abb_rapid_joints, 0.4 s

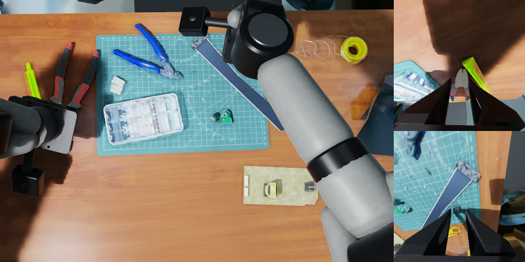R joints -40 5 -34 -52 -47 37 -75, 574 -136 22, 0 -1 -100, 97 -25 0, 30. L joints -22 41 -31 -100 -113 -66 -24, 472 180 19, 30 -10 -95, 31 95 0, 35. Camera 330 8 691, 16 -9 -98, -7 -99 8
T_ROB_R: MoveAbsJ [-40.1,4.5,-34.2,-52.4,-46.9,36.6,-75.2], vmax, fine, tool0;
T_ROB_R: g_MoveTo 29.6;
T_ROB_L: MoveAbsJ [-22.3,41.1,-30.7,-100.4,-112.7,-65.6,-24.5], vmax, fine, tool0;
T_ROB_L: g_MoveTo 34.8;

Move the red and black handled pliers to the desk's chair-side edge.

T_ROB_R: MoveAbsJ [-39.7,3.2,-32.7,-49.9,-48.0,34.5,-74.7], vmax, fine, tool0;
T_ROB_R: g_MoveTo 29.1;
T_ROB_L: MoveAbsJ [-22.5,40.7,-30.6,-99.5,-113.5,-65.2,-24.1], vmax, fine, tool0;
T_ROB_L: g_MoveTo 34.0;
